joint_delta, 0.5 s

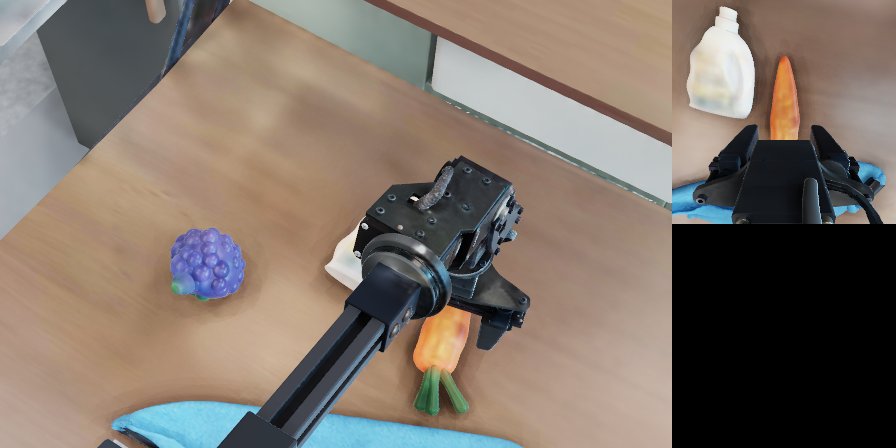R joints 2 18 -4 4 74 -15, 369 25 51, 0 0 -100, 27 -96 0, 53. Camera 77 -89 698, 41 29 -86, 58 -82 0

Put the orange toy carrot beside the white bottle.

R499504511500488499501
